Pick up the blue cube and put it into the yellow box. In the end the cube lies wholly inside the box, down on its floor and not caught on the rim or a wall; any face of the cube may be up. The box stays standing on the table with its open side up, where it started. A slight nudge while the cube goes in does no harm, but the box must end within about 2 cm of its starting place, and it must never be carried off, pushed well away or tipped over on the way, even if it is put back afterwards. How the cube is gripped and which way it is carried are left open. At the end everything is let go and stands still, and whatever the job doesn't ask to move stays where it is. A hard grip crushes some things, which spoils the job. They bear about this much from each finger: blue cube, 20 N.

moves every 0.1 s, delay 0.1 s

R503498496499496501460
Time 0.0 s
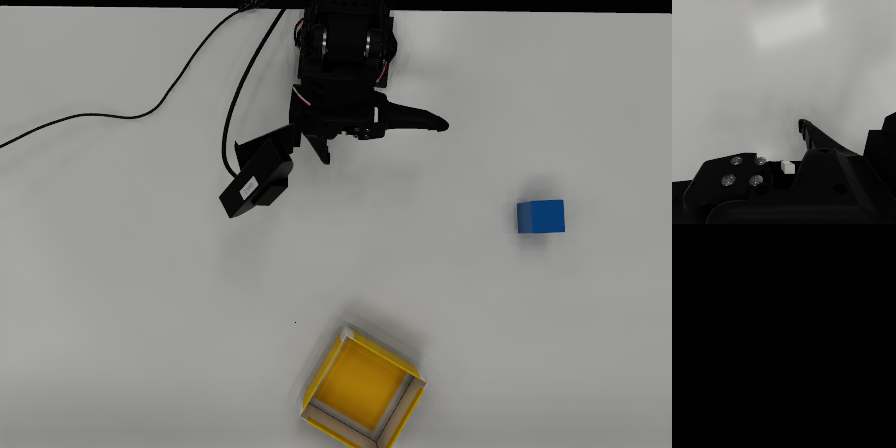C589 R503647269498589454400500506115

R505496492499492502460
R508493489499487503460
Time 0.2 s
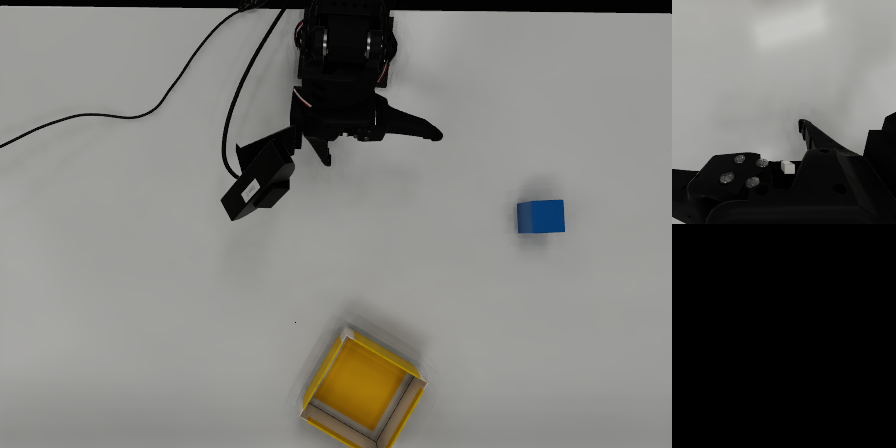C589 R504647268499588453400500503095

R510492486499483504474
R512492485499482505486
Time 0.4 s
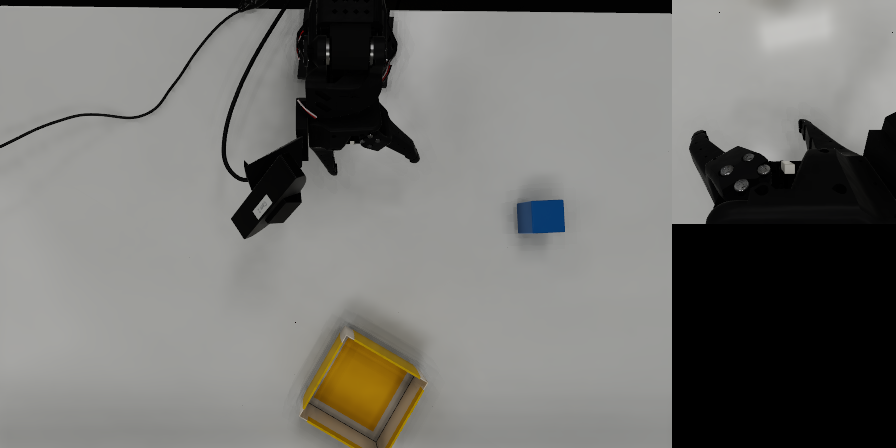C589 R506645266501588452400498493069

R514492485498481505495
R516493484497480505500
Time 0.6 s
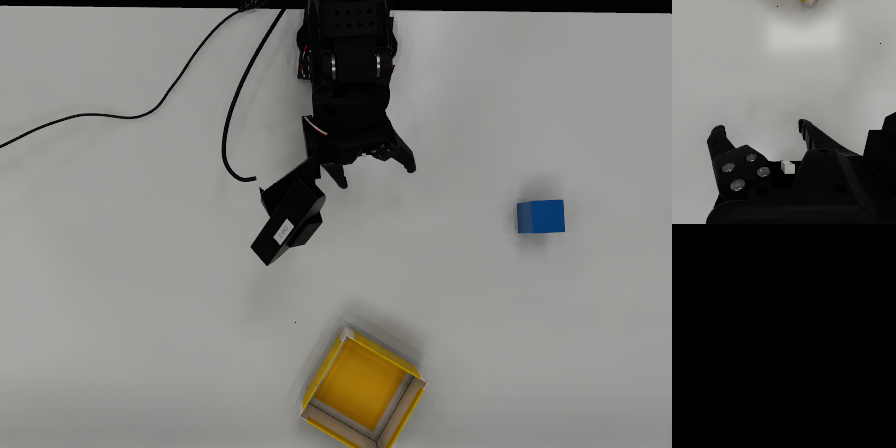C589 R508643263505588452402495481060

R517494485498480505500
R518495486498481505500
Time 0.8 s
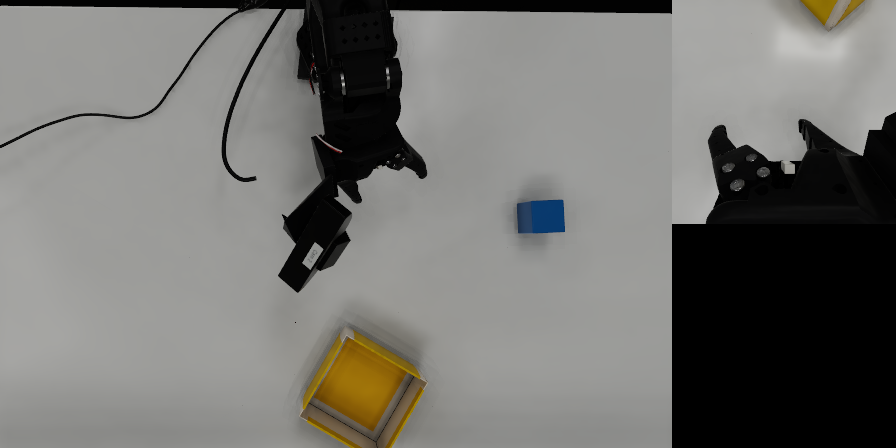C589 R512642259509587451406491467060

R519495486497481504500
R521497488497481504500
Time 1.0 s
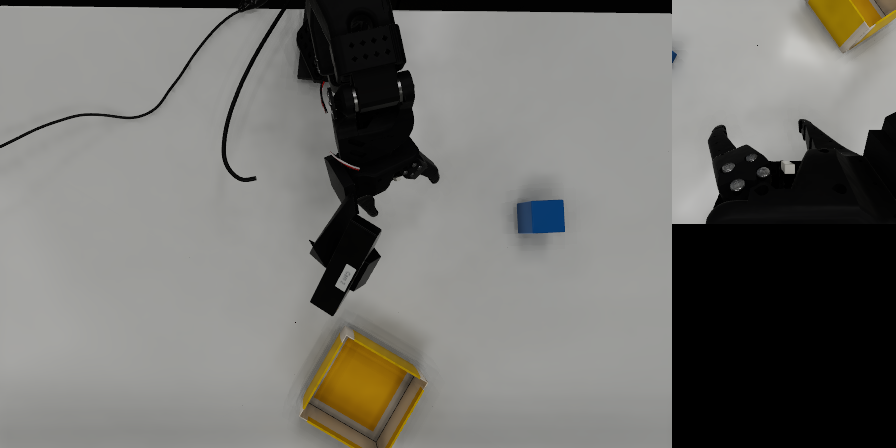C589 R516641257513586451412488455060

R522499489497480504500
R523500489496480505500
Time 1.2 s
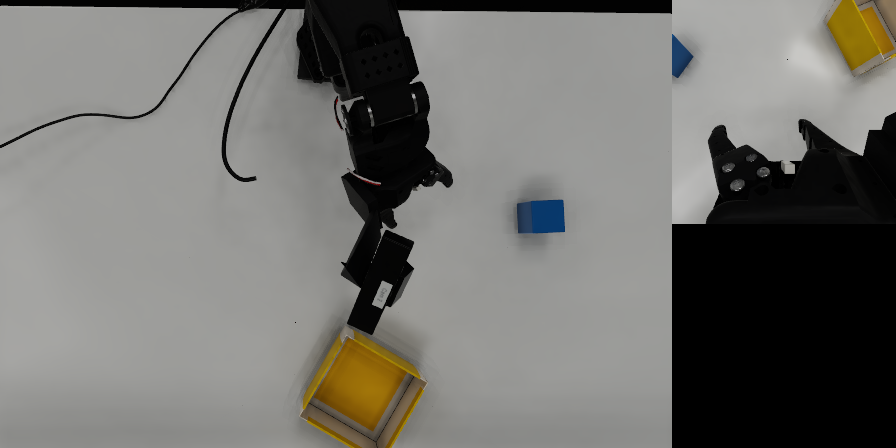C589 R519640255516586451417485447060

R524500490496481504500
R526500492496481504500
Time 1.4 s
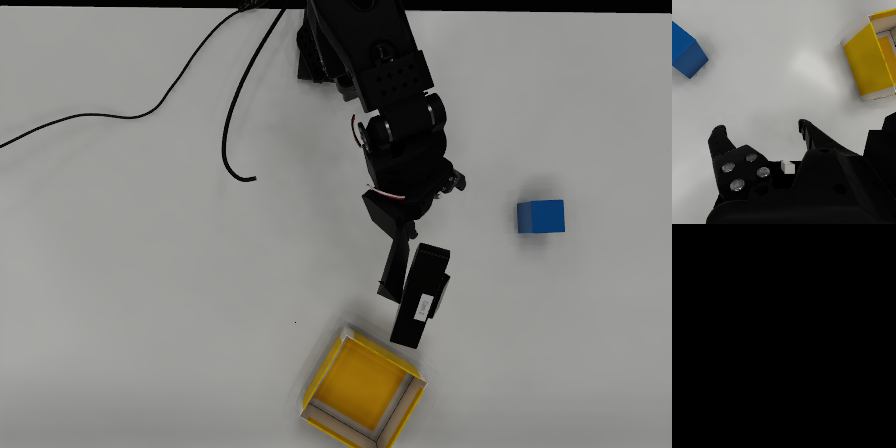C589 R525640252521585452428480433060

R526500493496481504500
R527500495496481504500
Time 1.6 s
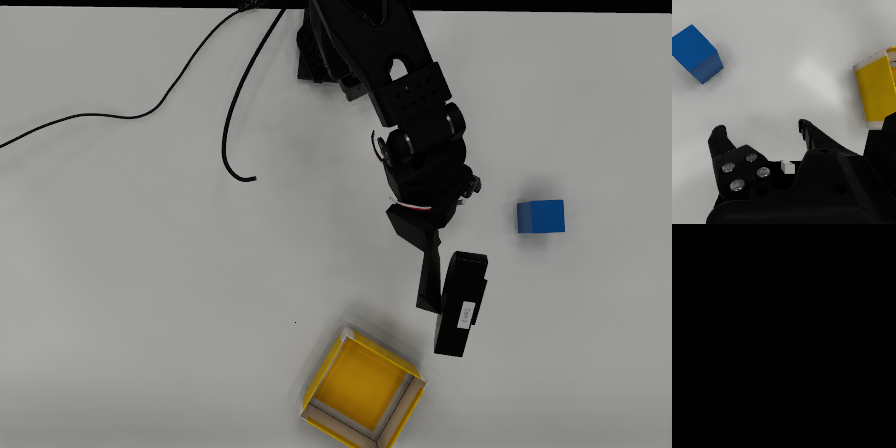C589 R530640251526585453438477425060

R527500496496481504500
R516500497497488503500
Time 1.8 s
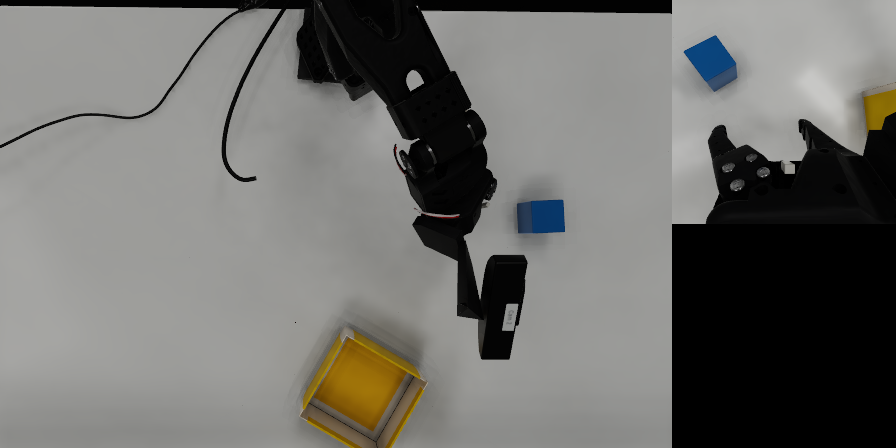C589 R536640250530584455449474418060

R513500498497491502500
R516500499497489502500
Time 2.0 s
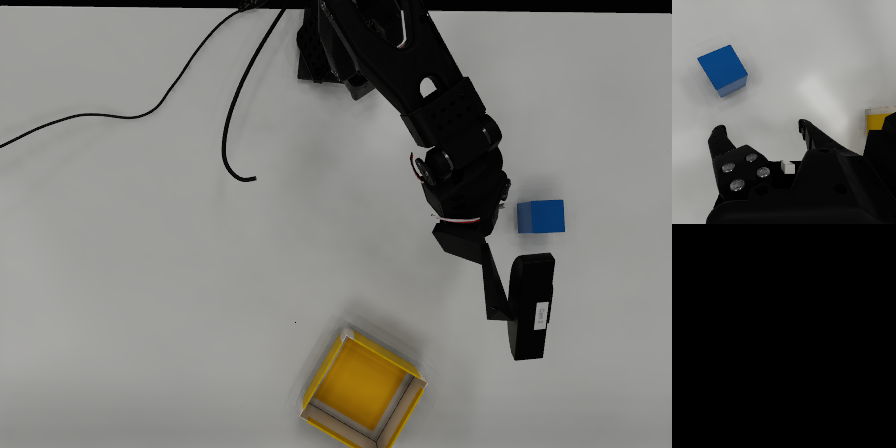C589 R538640250531584456455472415060

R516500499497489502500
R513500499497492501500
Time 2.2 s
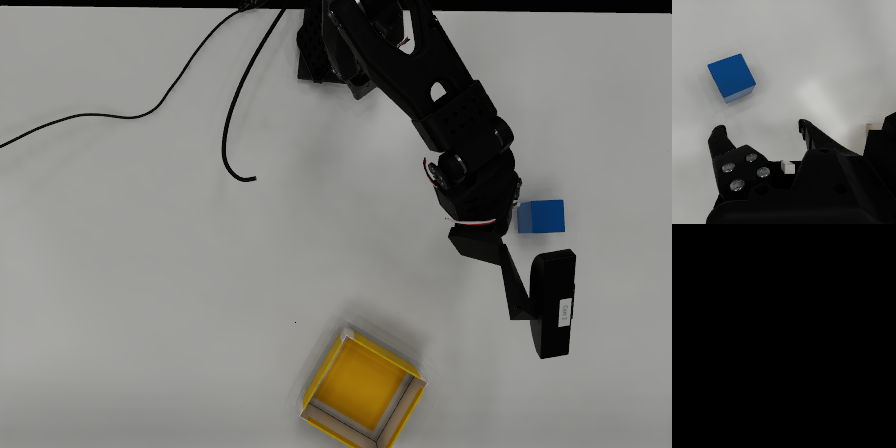C589 R542640250534584457463470412060

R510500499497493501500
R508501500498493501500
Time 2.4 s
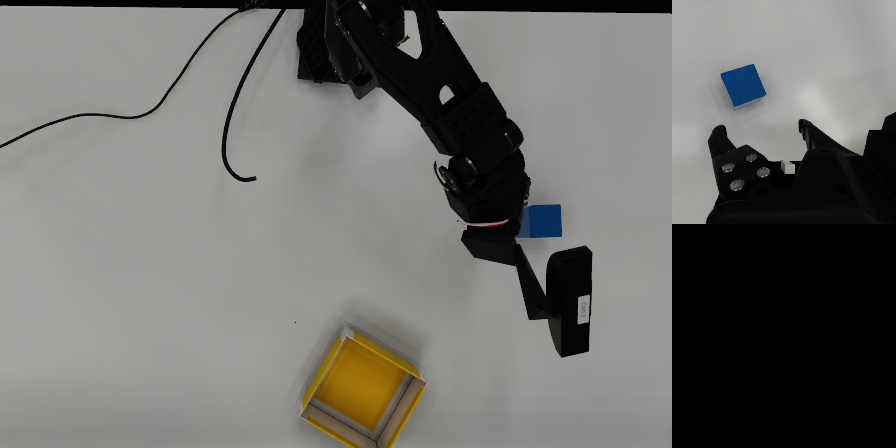C589 R544640250535583457467468411060

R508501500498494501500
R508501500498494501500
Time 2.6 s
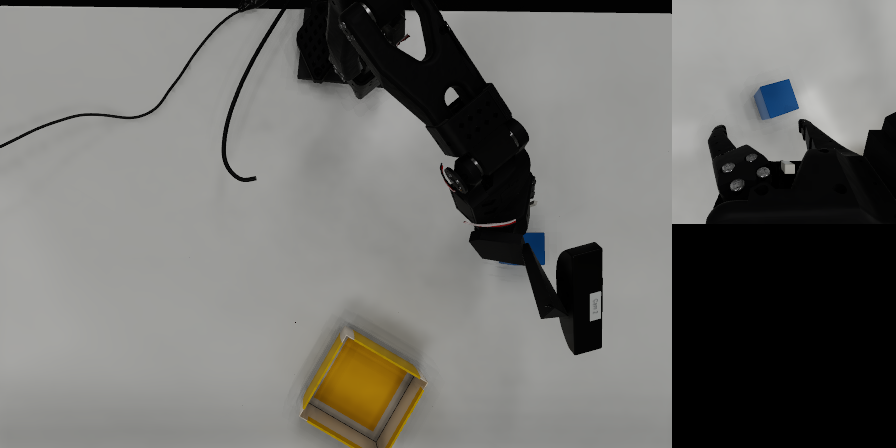C589 R546640250536583457471467410060

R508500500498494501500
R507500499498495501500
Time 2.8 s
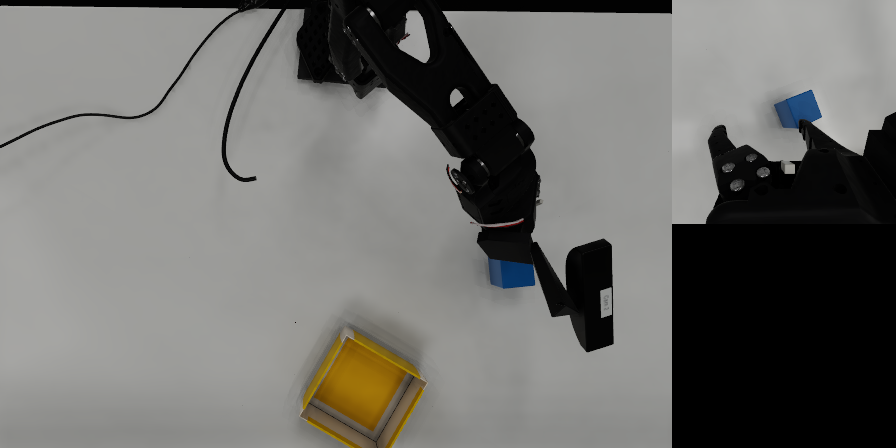C589 R547640250538583458474466410060

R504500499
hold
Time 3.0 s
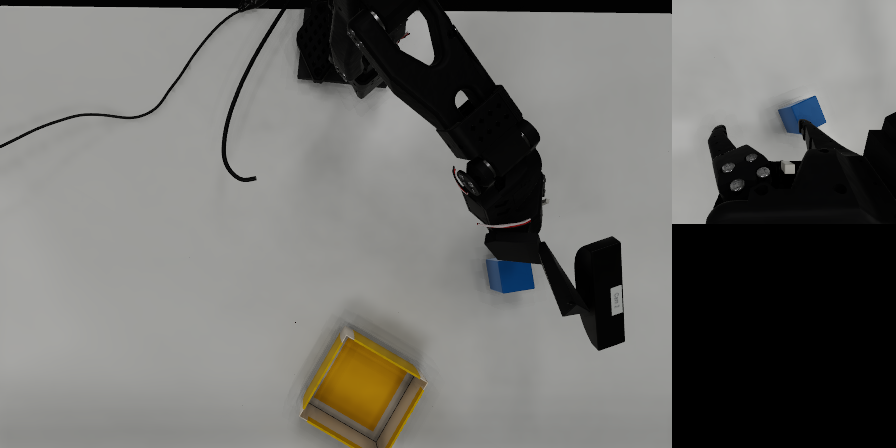C589 R549640250538582458476465409060

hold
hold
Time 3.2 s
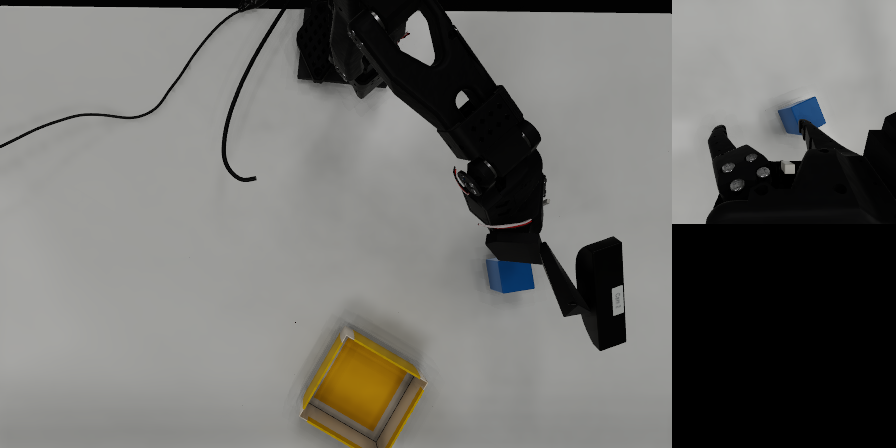C589 R549640250538582458476465409060

R498500497501504499500
R496500494503510497500
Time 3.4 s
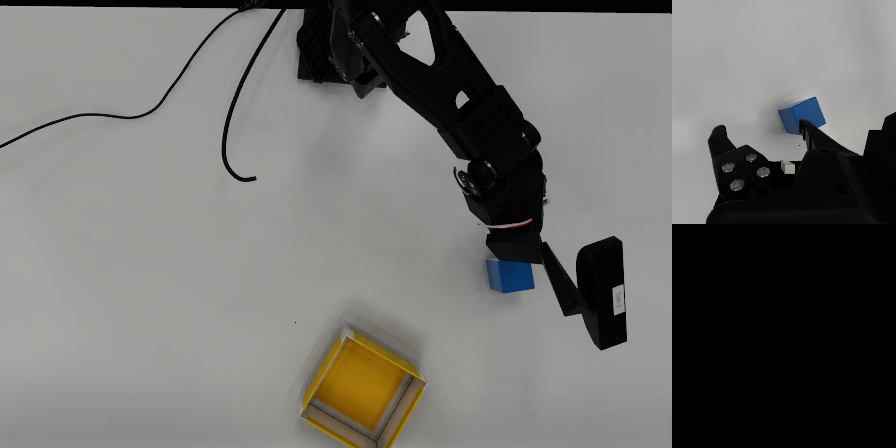C589 R549640250538582458477465409060

R496500494504512496500
R496501495505512496500
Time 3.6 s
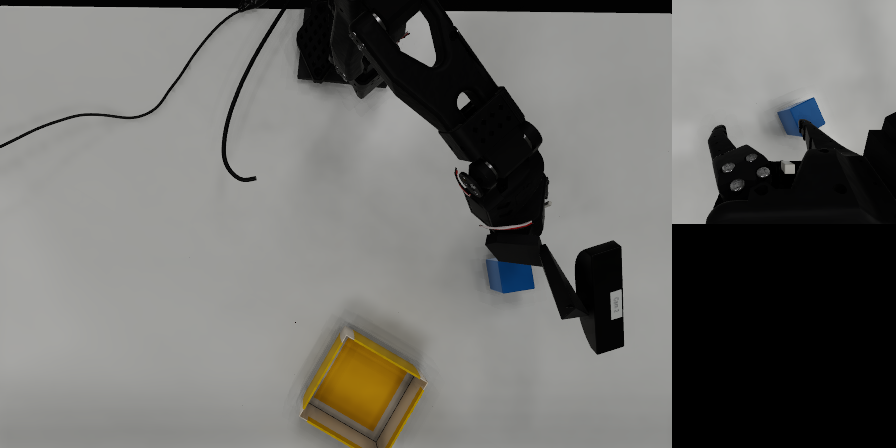C589 R549639249539582458473466410060

R495501494506515495500
R495502493507518494500
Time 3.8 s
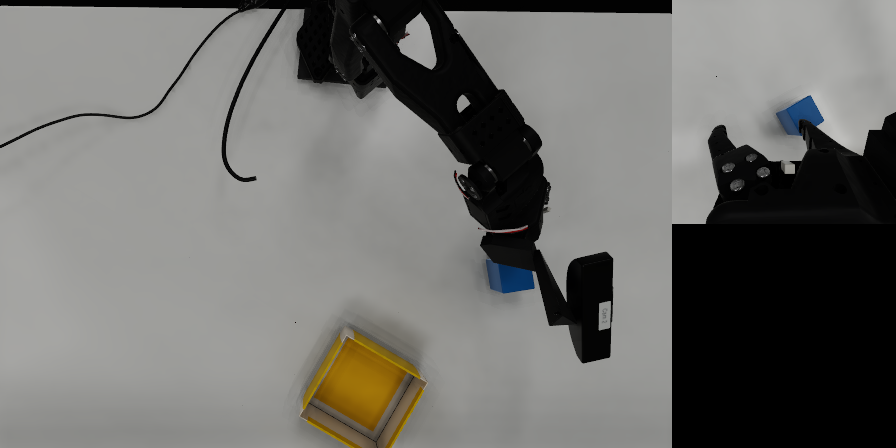C589 R549639248538582457463471412060

R495501492507518493500
R495501492507518493500
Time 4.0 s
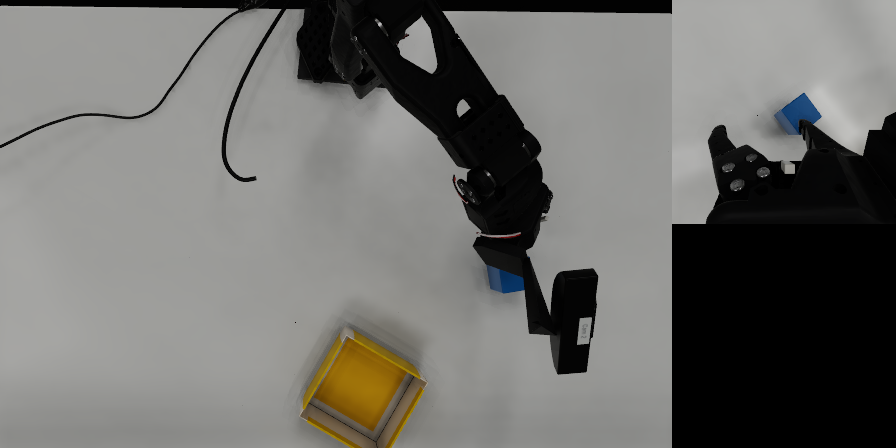C589 R549639247537582457451478416060

R495502492507518493500
R495502493507518494500
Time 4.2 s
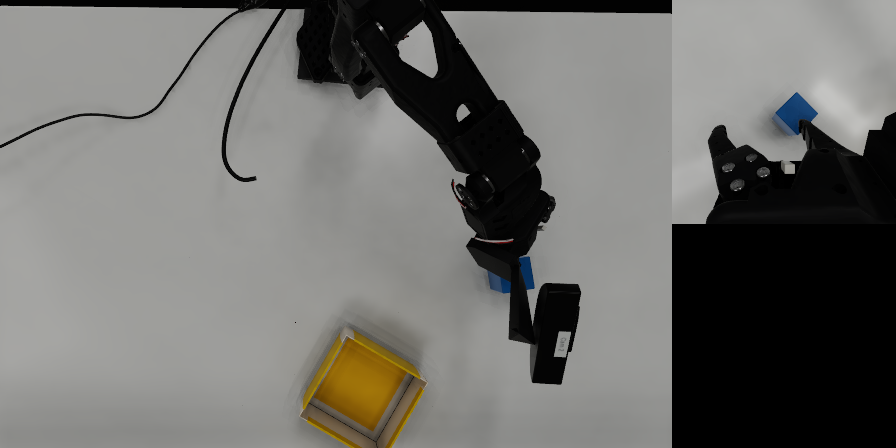C589 R548639245537582456440485422060

R495502493507518493500
R495502492506518493500
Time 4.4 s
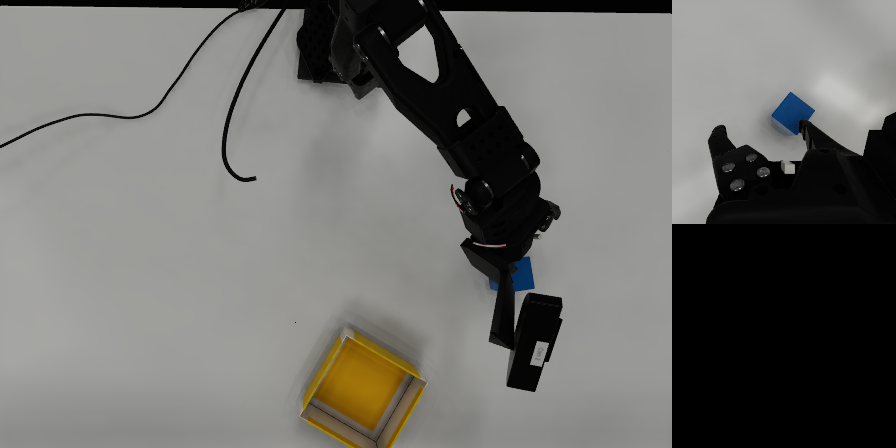C589 R548640244536582456430492429060

R495502492506518493500
R495501491506518492500
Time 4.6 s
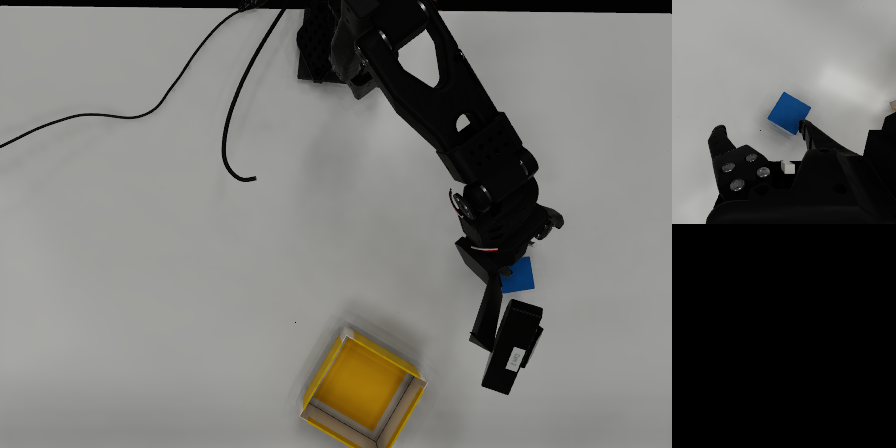C589 R547640243535583456422499438060

R496502491505518492500
R495502491505518492500
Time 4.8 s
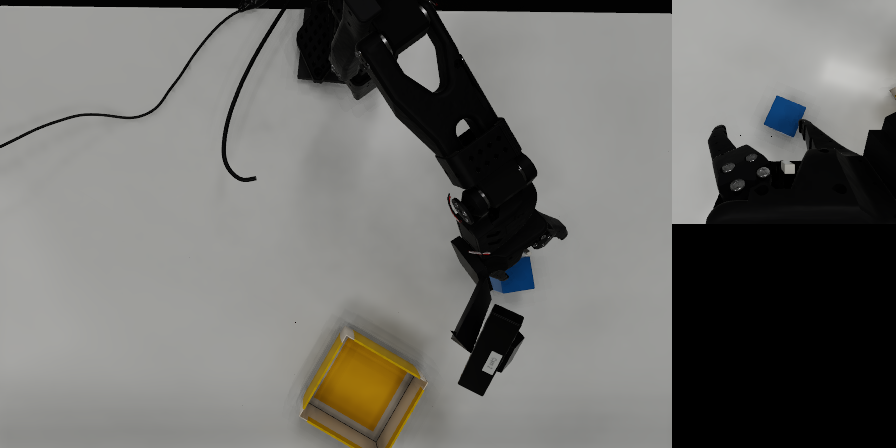C589 R547640242534583455415507448060

R495504491505517492500
R496505492505517492500
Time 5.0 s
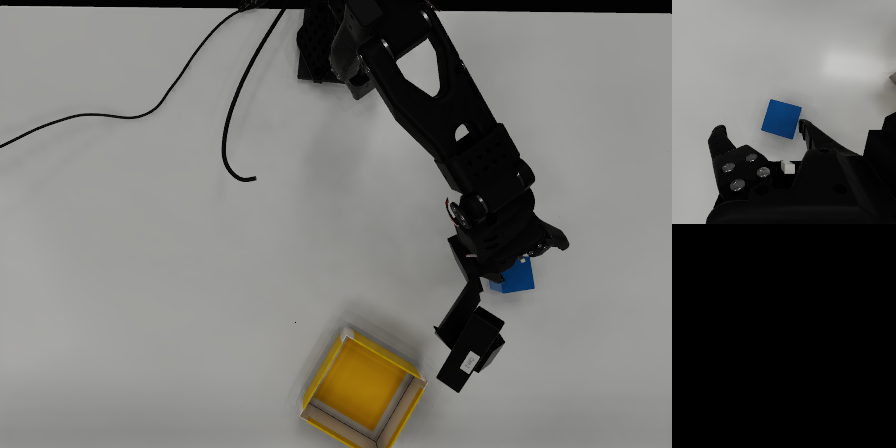C589 R547641241533583455410514459060

R497516496505511496500
R498525498503505499500
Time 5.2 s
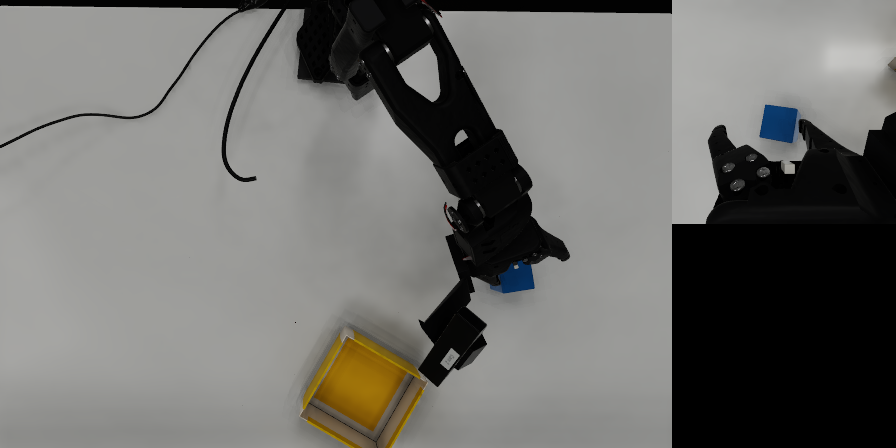C589 R546642240533583455407519467060

R501525501502502500495
R503523505503499501495
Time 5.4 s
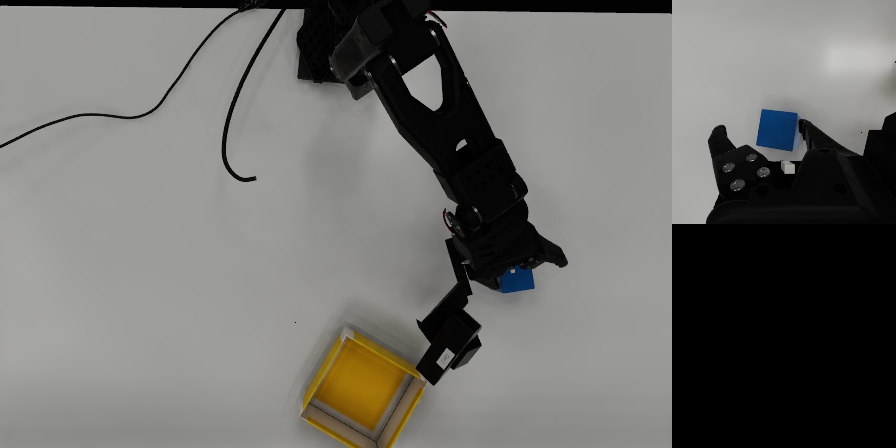C589 R547646238533582453407521470059

R502513503502499501491
R500506503502500501491
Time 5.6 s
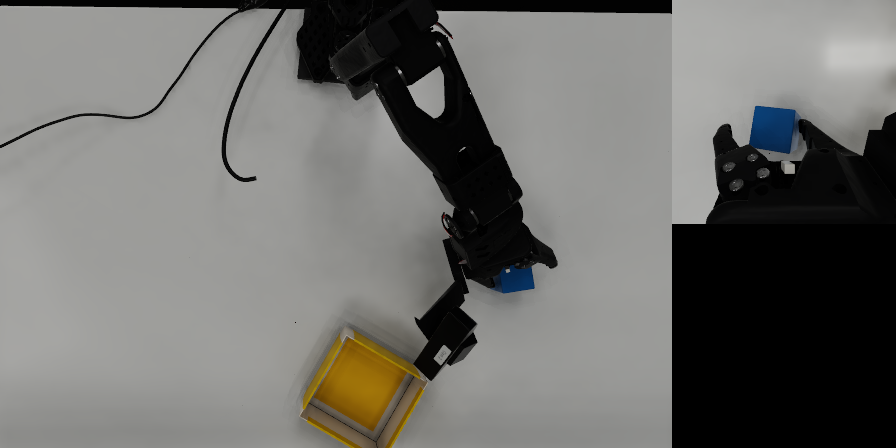C589 R548650239533583455407521470055

R500502501501500500491
R500502501500500500491
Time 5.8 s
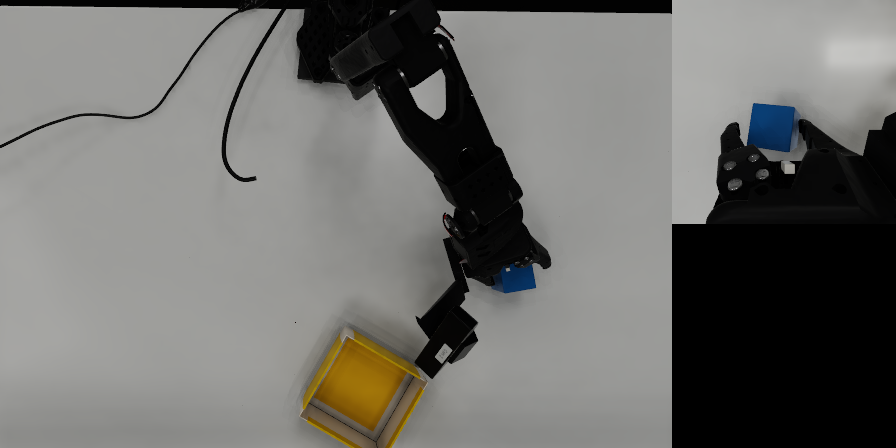C589 R548651239533583455407520470049

R499502501501501500491
R499501501501501500491
